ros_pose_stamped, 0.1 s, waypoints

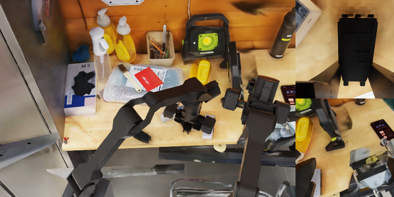R 357 -240 270, 74 -3 -67, -4 -100 0, 86. L 347 -51 19, -3 1 -100, -15 -99 0, 26. Camera -312 -100 1175, 53 17 -83, 29 -96 0
right_pose: {position: {x: 0.3572, y: -0.2398, z: 0.2701}, orientation: {x: 0.913, y: -0.016, z: 0.407, w: 0.010}}
right_gripper: {position: 0.0860}
left_pose: {position: {x: 0.3473, y: -0.0506, z: 0.0186}, orientation: {x: -0.997, y: 0.076, z: 0.013, w: 0.002}}
left_gripper: {position: 0.0262}

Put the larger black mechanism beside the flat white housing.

right_pose: {position: {x: 0.3573, y: -0.2398, z: 0.2706}, orientation: {x: 0.913, y: -0.016, z: 0.407, w: 0.010}}
left_pose: {position: {x: 0.3473, y: -0.0506, z: 0.0165}, orientation: {x: -0.997, y: 0.073, z: 0.019, w: 0.001}}
left_gripper: {position: 0.0442}
